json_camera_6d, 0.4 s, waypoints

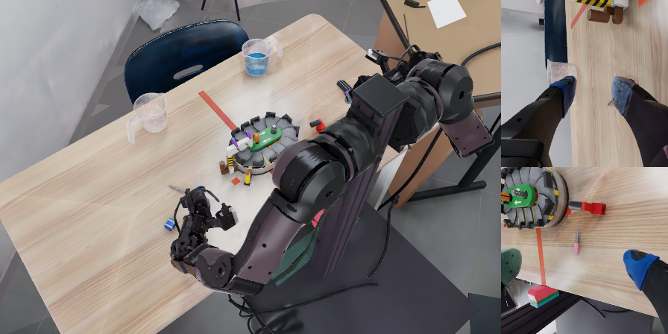R 283 -176 1232, -66 34 67, 69 -8 72, 92. L -118 67 1156, 9 -61 78, 19 78 59, 32. Camera 1105, 0 -53 -85
{"right": {"position": [0.283, -0.176, 1.232], "rotation": [-0.299, -0.937, 0.179, 0.687, -0.081, 0.722], "gripper": 0.092}, "left": {"position": [-0.118, 0.067, 1.156], "rotation": [0.977, -0.096, -0.188, 0.191, 0.784, 0.591], "gripper": 0.032}}

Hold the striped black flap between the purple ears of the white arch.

{"right": {"position": [0.283, -0.176, 1.232], "rotation": [-0.298, -0.938, 0.180, 0.687, -0.080, 0.722], "gripper": 0.093}, "left": {"position": [-0.130, 0.062, 1.162], "rotation": [0.959, 0.200, -0.199, -0.124, 0.933, 0.339], "gripper": 0.032}}
